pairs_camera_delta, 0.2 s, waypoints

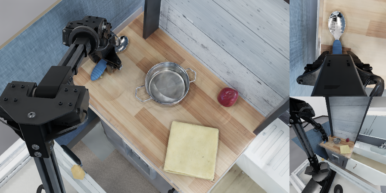R -92 -77 831, 1 34 94, 81 55 -21, 36. Camera 770, 0 -35 -94

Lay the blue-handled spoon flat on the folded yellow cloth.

position x=+0 y=-1 z=-3 grip=-36
